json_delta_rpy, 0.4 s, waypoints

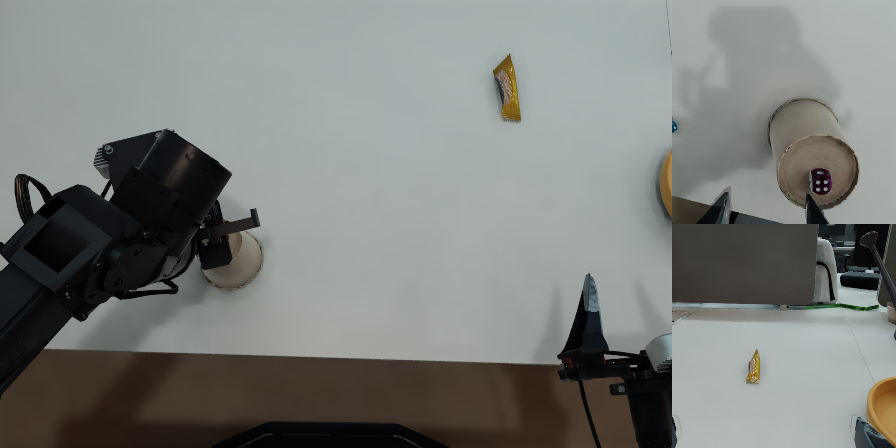R 247 -286 156, 99 10 -4, 9 -100 -1, 88. L 288 159 138, 26 4 -97, 25 -97 2, 38. Camera 144 2 789, 24 0 -97, 1 -100 0

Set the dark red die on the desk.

{"left": {"position": {"x": 0.0, "y": -12.0, "z": -0.6}, "rotation": {"roll": -0.9, "pitch": 8.6, "yaw": 1.9}, "grip": 0.36}}
